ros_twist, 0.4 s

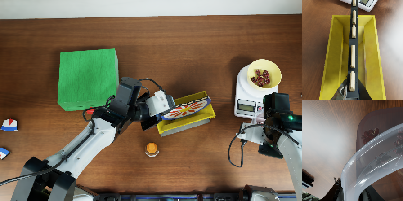R 176 -333 105, -1 -35 -94, 94 -32 11, 14. L 285 1 129, 23 -75 -62, -96 -28 -1, 9. Camera 28 40 906, 35 1 -94, -1 -100 -1

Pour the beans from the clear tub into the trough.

right_twist: {linear: {x: 0.206, y: 0.120, z: 0.097}, angular: {x: 0.19, y: -0.41, z: -0.50}}
right_gripper: {position: 0.000}
left_twist: {linear: {x: 0.000, y: 0.000, z: 0.000}, angular: {x: 0.00, y: 0.00, z: 0.00}}
left_gripper: {position: 0.000}
